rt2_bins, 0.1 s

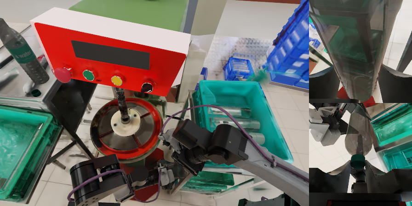R 138 -66 227, 16 26 -95, 85 -53 0, 29. L 167 -37 62, 32 -94 -11, -93 -28 -24, 66. Camera -48 70 805, 64 -1 -77, 2 -100 3

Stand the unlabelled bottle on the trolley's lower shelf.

0 128 128 128 128 128 128 255 128 128 128 128 128 128 181
